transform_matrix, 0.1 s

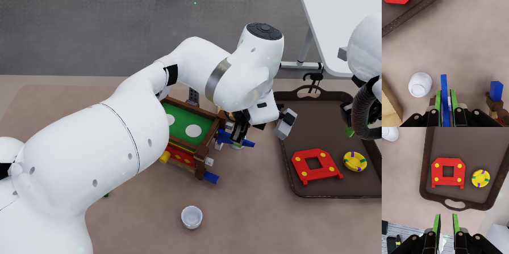R 428 -406 234, 0 0 -100, 27 -96 0, 23. L 491 -170 94, 0 2 -100, -91 42 1, 17. Camera 12 -52 743, 63 2 -78, 3 -100 0
right matrix: 0.963 0.270 0.000 0.428 0.270 -0.963 0.000 -0.406 0.000 0.000 -1.000 0.234; gripper: 0.023
left matrix: -0.419 -0.908 0.000 0.491 -0.908 0.419 0.017 -0.170 -0.016 0.007 -1.000 0.094; gripper: 0.017

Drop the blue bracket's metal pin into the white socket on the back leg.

right matrix: 0.963 0.270 0.000 0.427 0.270 -0.963 0.001 -0.406 0.001 0.000 -1.000 0.234
left matrix: -0.421 -0.907 0.001 0.492 -0.907 0.421 0.015 -0.172 -0.014 0.005 -1.000 0.096; gripper: 0.025
